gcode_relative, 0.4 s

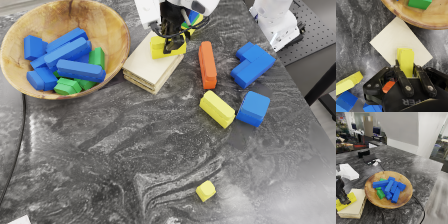R 405 37 91, 17 -6 -98, -21 -98 2, 32. Camera 631 489 685, -21 -40 -89, -89 46 0

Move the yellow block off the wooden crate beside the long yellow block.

G91 G1 X0.3 Y-0.4 Z-0.1 A0.1 B-0.2 C-0.3 S0.0
